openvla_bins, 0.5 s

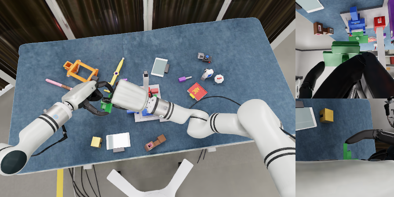R -127 17 645, -71 40 58, -70 -36 -61, 13, tips -16 99 103, -34 113 132, -30 86 77, -42 86 60, -61 81 54. L -131 13 634, 86 31 42, 15 -92 37, 70, tips 14 82 127, 33 140 144, 31 83 84, 45 84 67, 61 81 58. Camera 760, 0 -36 -93

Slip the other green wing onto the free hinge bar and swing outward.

128 127 128 128 128 127 0 129 129 126 128 126 127 128 128 128 128 128 128 128 128 128 129 128 128 128 128 128 211 128 128 128 128 128 128 128 128 128 128 128 128 128 128 128
